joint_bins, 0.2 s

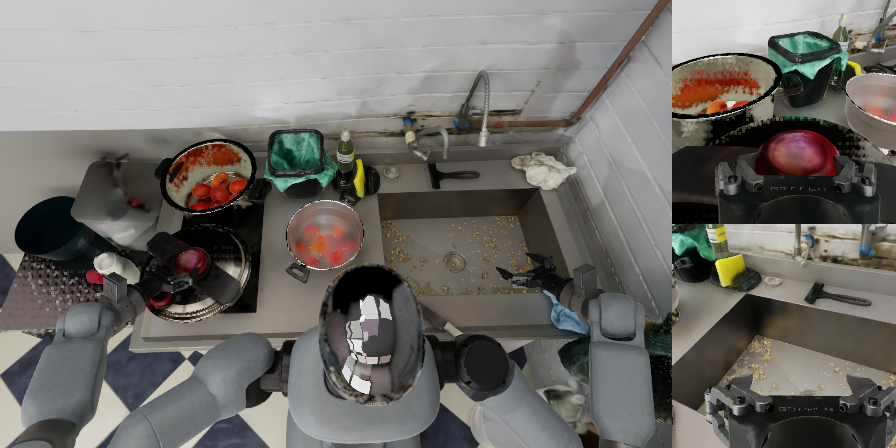R joints -143 47 110 122 55 -32 -49, 299 -450 168, 73 34 -60, 40 -92 -4, 102. L joints 19 51 50 -119 -86 -8 44, 312 435 218, 74 -43 -51, -49 -87 2, 79. Camera -119 42 1150, 49 0 -87, -3 -100 -1

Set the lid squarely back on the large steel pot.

128 128 128 128 128 128 128 255 134 122 99 135 113 150 129 93
